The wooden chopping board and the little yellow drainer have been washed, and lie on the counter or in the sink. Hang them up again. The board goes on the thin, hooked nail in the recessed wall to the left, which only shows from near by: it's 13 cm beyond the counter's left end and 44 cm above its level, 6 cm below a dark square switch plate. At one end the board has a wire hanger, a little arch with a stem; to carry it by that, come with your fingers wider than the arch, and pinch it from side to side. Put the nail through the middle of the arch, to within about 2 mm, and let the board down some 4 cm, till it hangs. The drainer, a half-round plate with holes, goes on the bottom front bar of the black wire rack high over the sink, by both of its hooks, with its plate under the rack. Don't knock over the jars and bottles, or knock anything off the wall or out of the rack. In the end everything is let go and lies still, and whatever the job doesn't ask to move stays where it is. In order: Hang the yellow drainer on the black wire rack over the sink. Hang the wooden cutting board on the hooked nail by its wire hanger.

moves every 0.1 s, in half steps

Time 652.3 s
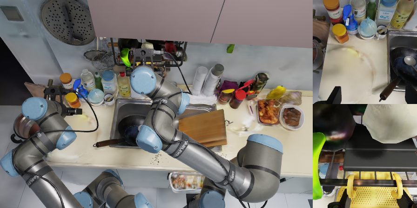C558 R499679402502567574600496501068 L412726373502588547600497501088

hold
hold
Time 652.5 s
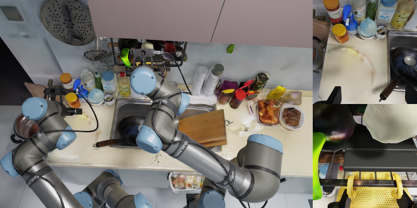C558 R499679402502567575600496501068 L412726373502588547600497501088

hold
R500500498502500500515
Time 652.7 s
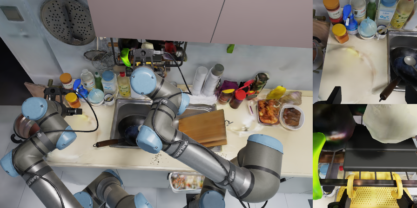C558 R499679402502567575600496501068 L412726373502588547600497501088

R500500498502500500515
R500500498500500500515
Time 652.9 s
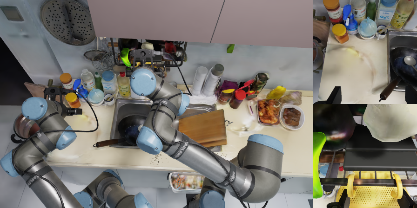C558 R499679401502566575600496501076 L412726373502588547600497501088

R500500500500500500513
R501498492
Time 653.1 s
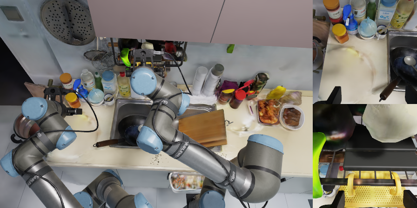C558 R499679401502566575600496501082 L412726373502588547600497501088

R499496482
R502488457
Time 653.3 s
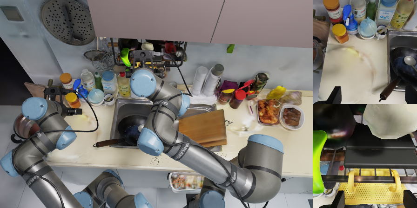C558 R499679399502566575600496501082 L412726373502588547600497501088

R501484439
R502476417
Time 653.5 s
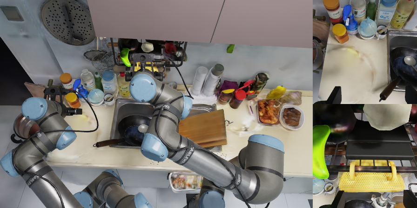C558 R499678393502566575600496501082 L412726373502588547600497501088

R500474407
R502476417
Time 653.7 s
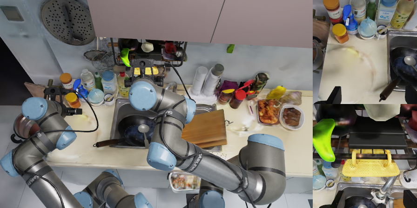C558 R499675385502566575600496501082 L412726373502588547600497501088

R501482435
R501490467
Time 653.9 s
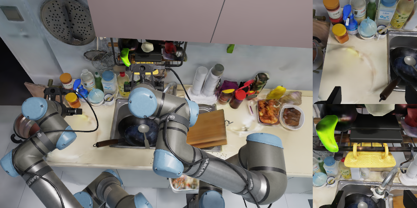C558 R499674380502566575600496501082 L412726373502588547600497501088

R500496486
hold
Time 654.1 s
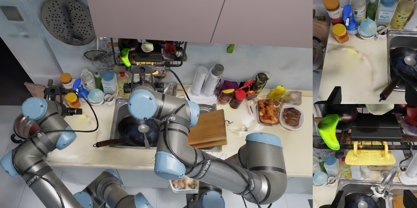C558 R499674379502566575600496501082 L412726373502588547600497501088

hold
R528498498498502502500 L526504498500506500500
R554498496496502503500 L554508498500510500500
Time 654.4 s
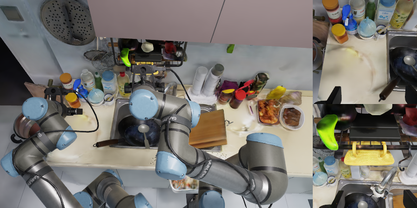C558 R501674379502566575600497501082 L414726373503588547600497500088

R604500491492506503500 L602516495500520502500
R630502489492506501500 L628520493502524502500
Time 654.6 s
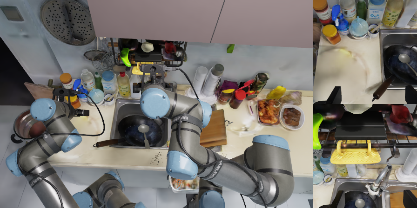C558 R510674378502568573600498499082 L423728373505588547600498493088

R654502485490508503500 L648524492503530504500
R654502485490508503500 L648524492502530502500
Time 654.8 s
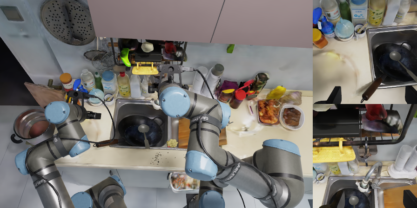C558 R524674377503570571600498497082 L437730372509588547599498484088

R654502485490508503500 L651524494500530502494
R654502487490508501500 L651524494500530502494
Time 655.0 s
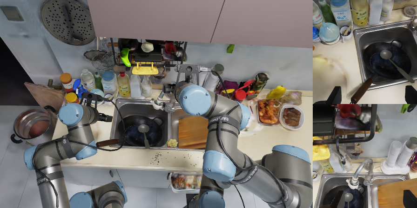C558 R538674375505572569600499494082 L450732372513588547597499475085

R654502487490506501500 L651526496500530502493
R656502485490506501500 L651526496500530502500
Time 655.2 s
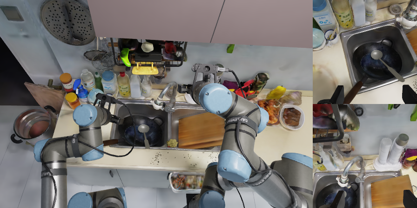C558 R552674374506575566600500492082 L464734371517588545594500466082

R657502485490504501500 L651526496500530500500
R657502485490504501500 L651526498500530500500
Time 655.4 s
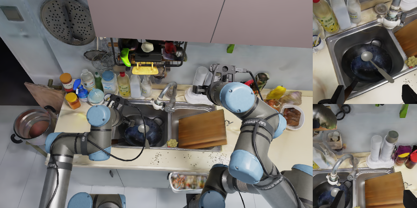C558 R566674373506577564600500491082 L477736371521588544590500457081

R656502485490504501500 L652524500500530500500
R654504485490504501500 L654524500500530500500
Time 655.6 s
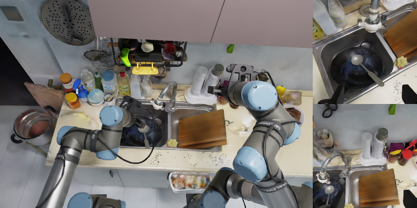C558 R580674372506579562599500489082 L491739371525588541586500449081

R650504486490504501500 L654524502500532500495
R648504486492504501500 L652526504500532500495
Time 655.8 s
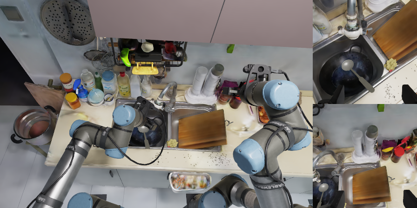C558 R594675370507580559599500488082 L505741371529588539580500440079

R644504487492504501500 L653528508500532500493
R642502487492504501500 L651528508500532500500
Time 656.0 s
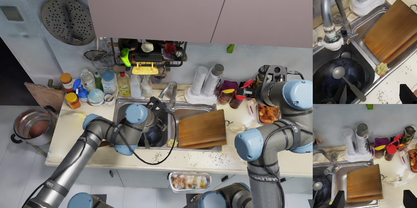C558 R607675369507582557599500487082 L519743372533588535574500433075

R640502488490504501500 L651530512500532500500
R636502488490504501500 L650530514500534500500
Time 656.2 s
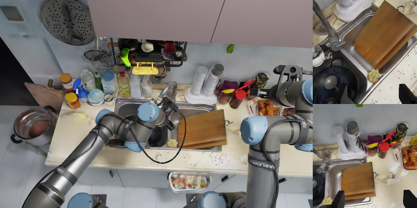C558 R619675368508583555599500486082 L532746373536588532567500425074

R636504488490504501500 L650534518500534500500
R632504489492502501500 L649536521500534500500
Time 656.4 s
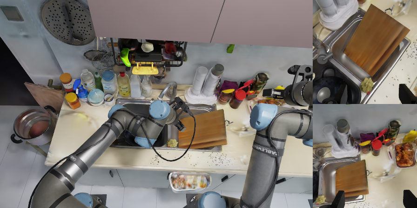C558 R632675367508585552599500484082 L545749374539588528558500419074

R608504490494502501500 L647540525500532500495
R582502494494502501500 L646542529500532500495
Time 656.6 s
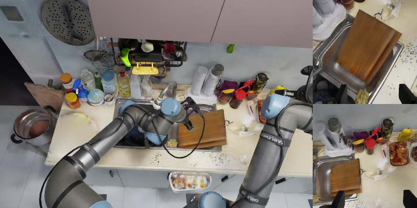C558 R641676366508586550599500484082 L559753377542588524550500413072

R540502498 L640546532502532500493
R518500499 L636548534502534498500
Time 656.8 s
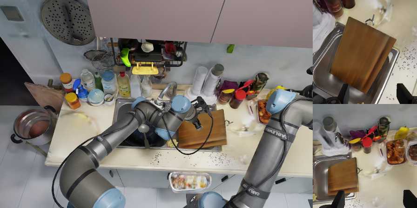C558 R645676366508587549599500483082 L571757380544587520541500409068

L631556535500532498500
L627556540500532498500
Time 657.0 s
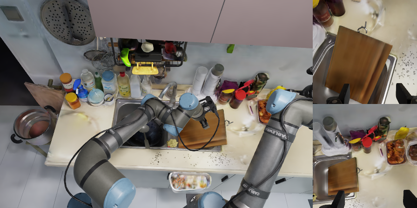C558 R645676366508587549599500483082 L583761383547587515531500405067

L619566541500530500500
L613570542500530500500
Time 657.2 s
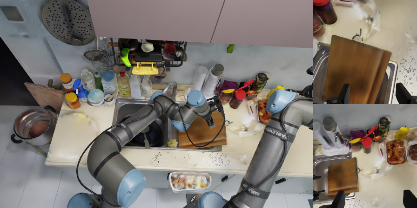C558 R645676366508587549599500483082 L594767387548587511522500403067

L603578543500526500500
L600582546500522498500
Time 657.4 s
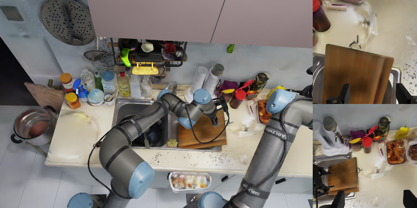C558 R645676366508587549599500483082 L603774391549587507514500401067

L585588544500520498500
L579586543502520498500
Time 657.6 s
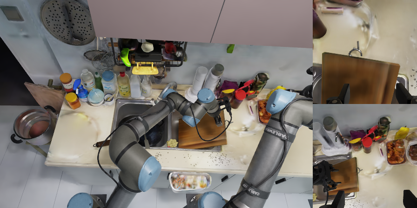C558 R645676366508587549599500483082 L611782396550586504508500400067

L565586541502518498500
L560584540502516498500
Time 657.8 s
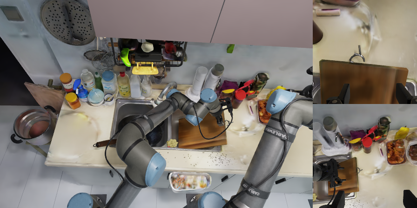C558 R645676366508587549599500483082 L616789399551586502503501400067

L552580537502514498500
L548574535504514499500
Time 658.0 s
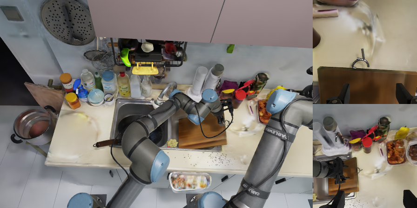C558 R645676366508587549599500483082 L621796403551586500498502400067

L534560527502510500500
L527546520502508500500
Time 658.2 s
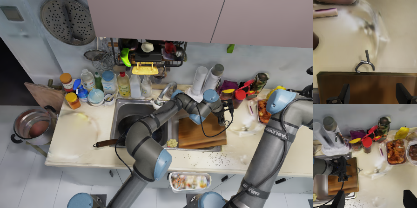C558 R645676366508587549599500483082 L624801405551586500495502400067

L513524508
L507512503
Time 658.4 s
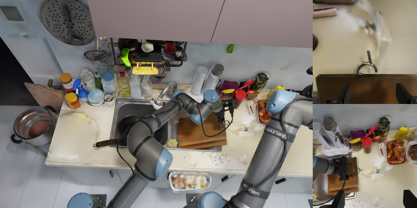C558 R645676366508587549599500483082 L625803406552586499494503400067

hold
hold
L508512501499500496500
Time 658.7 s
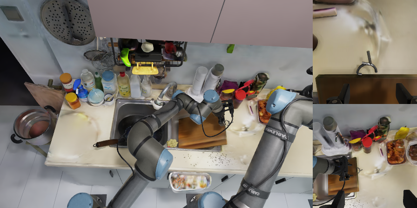C558 R645676366508587549599500483082 L626803406552586499494503400067

L516524502
L531542506499500490500
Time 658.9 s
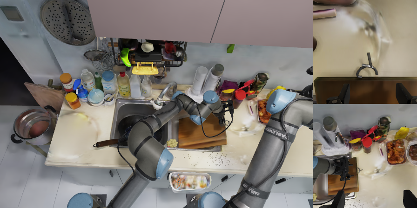C558 R645676366508587549599500483082 L627806406553585499494503400067

L540556508499500490500
L539552506499500490500
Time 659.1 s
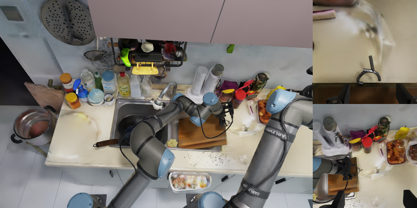C558 R645676366508587549599500483082 L631811407556583498494502400067

L531542504
L524532500
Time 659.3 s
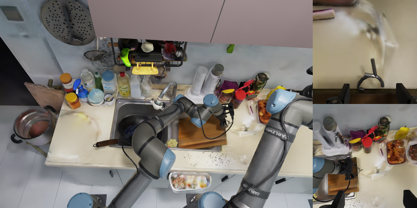C558 R645676366508587549599500483082 L633814407557582498494502400067

L522532501
L516524500
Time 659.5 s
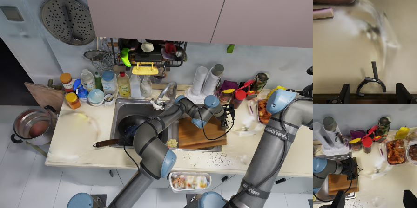C558 R645676366508587549599500483082 L635817407557582498494502400067

L512518500
L506508499
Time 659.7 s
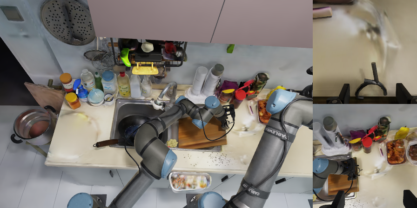C558 R645676366508587549599500483082 L636818407557582498494502400067

L502504502
L500502500500500498460
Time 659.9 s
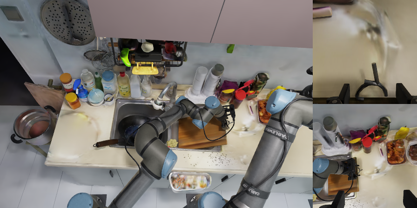C558 R645676366508587549599500483082 L637819407557582498494502400067

L500500500500500498460
L500500500500500498460
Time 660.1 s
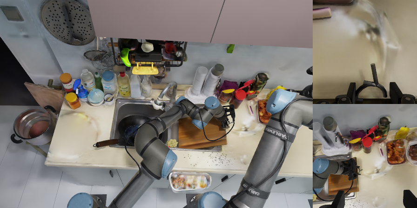C558 R645676366508587549599500483082 L637819407558581498494502400043

L498500502500500500460
L498500502500500500466
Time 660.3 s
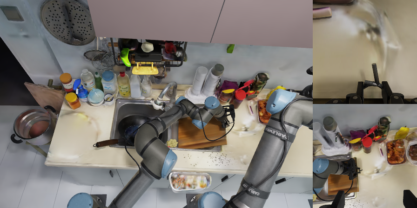C558 R645676366508587549599500483082 L637819407558582498494502400029

L500500502500500500472
L500498502500500500472
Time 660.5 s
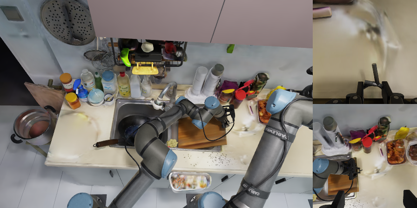C558 R645676366508587549599500483082 L637819407558582498494502400029

L500498502500500500472
hold
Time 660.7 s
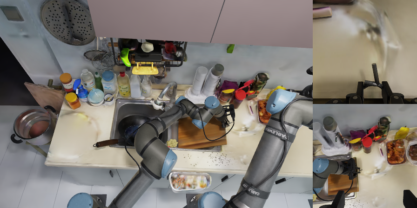C558 R645676366508587549599500483082 L637819407558582498494502400029

hold
L506492499500500498490
L512486498499500496490
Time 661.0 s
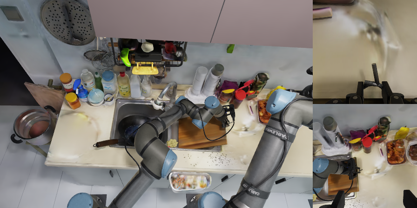C558 R645676366508587549599500483082 L637818407558581498494502400029

L528466496501500490490
L540452494500500484490
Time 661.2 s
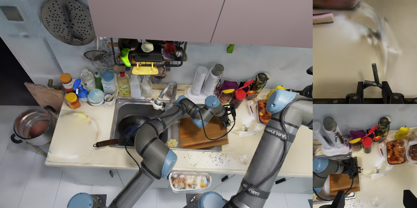C558 R645676366508587549599500483082 L639815407561579498494502400029

L547434493499500480490
L547430491499502480490
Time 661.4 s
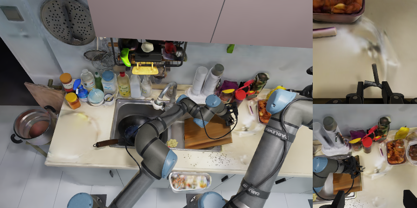C558 R645676366508587549599500483082 L643809407565576498494502400029

L545420491499502480490
L543412490501502478490
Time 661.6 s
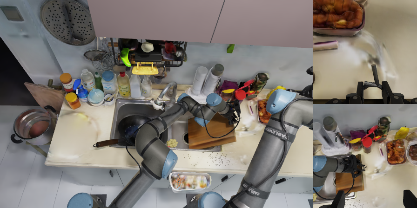C558 R645676366508587549599500483082 L647802407570571498494503400029

L535404491498500476490
L531400489498500474490
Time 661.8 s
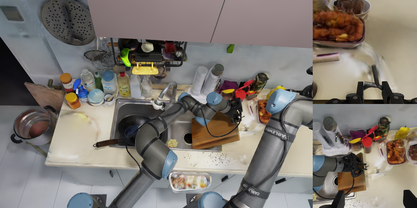C558 R645676366508587549599500483082 L650795406575566497494502400029

L525388492500500474490
L519386495500500476490
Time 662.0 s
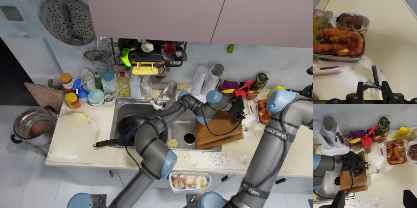C558 R645676366508587549599500483082 L652786406580560497495502400029

L511386494501500478490
L509386495499500478490
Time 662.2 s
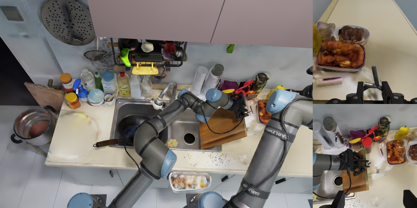C558 R645676366508587549599500483082 L653777405584555497495503400029

L501386494501500478490
L497388494501500480490
